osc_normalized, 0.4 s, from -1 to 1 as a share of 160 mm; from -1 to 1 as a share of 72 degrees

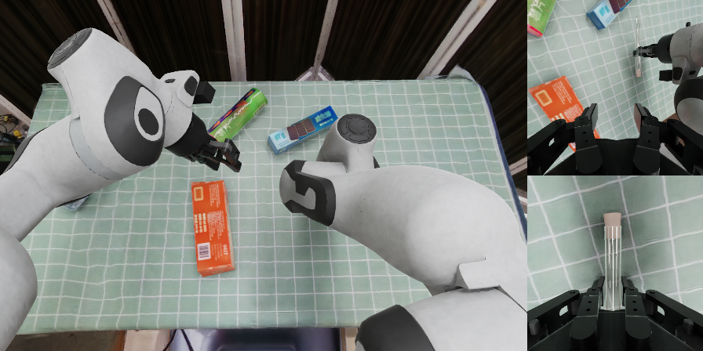R 523 -167 22, 1 0 -100, 21 98 0, 19. L 482 75 255, -6 -47 -88, -23 -85 47, 46. Camera 233 2 844, 36 -1 -93, 2 -100 2

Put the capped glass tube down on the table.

[0.001, 0.001, 0.008, -0.004, 0.001, 0.001, -0.03, 0.000, 0.000, 0.000, 0.000, 0.000, 0.000, -0.08]
